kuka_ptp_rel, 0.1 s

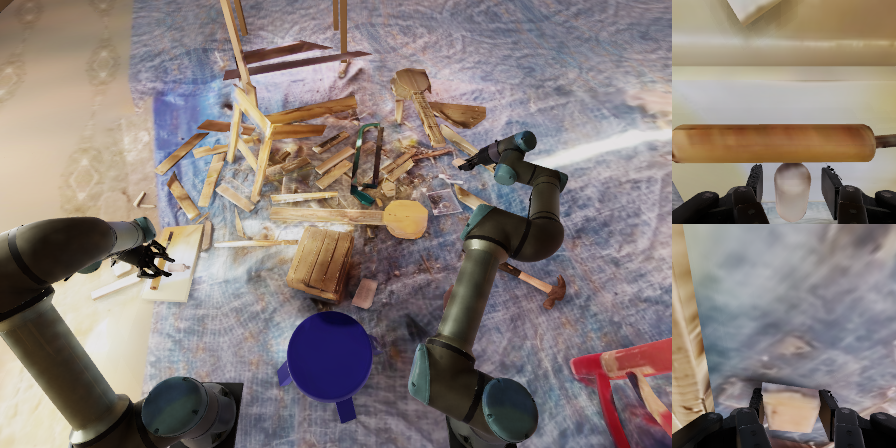R joints 64 -7 24 -121 -57 -65, 971 -521 15, 41 40 -82, -69 72 0, 46. L joints 119 -50 102 -123 -121 124, 467 608 42, 1 -58 -82, 100 2 0, 50. Camera -97 -15 1152, 56 3 -83, 1 -100 -3

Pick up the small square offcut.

R: PTP_REL {A1 0.00, A2 -0.71, A3 0.36, A4 0.33, A5 0.00, A6 0.00}
R: GRIP(6.7)
L: PTP_REL {A1 0.00, A2 -0.87, A3 -0.06, A4 0.93, A5 0.00, A6 0.00}
L: GRIP(50.6)
